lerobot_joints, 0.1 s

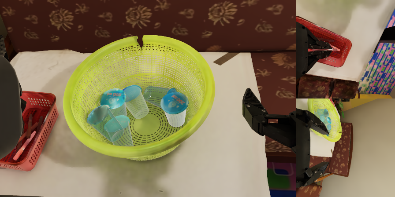R joints 30 -10 -53 -161 -37 58 31, 370 -334 285, 93 25 -28, 26 -96 1, 108. L joints -79 48 -96 -77 -7 -42 -88, 389 282 54, -30 12 -95, -27 94 21, 7. Camera 3 -193 698, 61 16 -77, 10 -99 -12
{"right_j1.pos": 30.3, "right_j2.pos": -9.5, "right_j3.pos": -52.9, "right_j4.pos": -161.1, "right_j5.pos": -36.8, "right_j6.pos": 58.1, "right_j7.pos": 30.8, "right_grip.pos": 100, "left_j1.pos": -79.1, "left_j2.pos": 47.5, "left_j3.pos": -96.1, "left_j4.pos": -77.2, "left_j5.pos": -6.6, "left_j6.pos": -42.1, "left_j7.pos": -87.8, "left_grip.pos": 7}

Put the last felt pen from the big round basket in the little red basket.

{"right_j1.pos": 30.3, "right_j2.pos": -9.5, "right_j3.pos": -52.9, "right_j4.pos": -161.1, "right_j5.pos": -36.8, "right_j6.pos": 58.1, "right_j7.pos": 30.8, "right_grip.pos": 100, "left_j1.pos": -78.4, "left_j2.pos": 46.7, "left_j3.pos": -96.4, "left_j4.pos": -75.9, "left_j5.pos": -7.6, "left_j6.pos": -42.5, "left_j7.pos": -86.7, "left_grip.pos": 0}
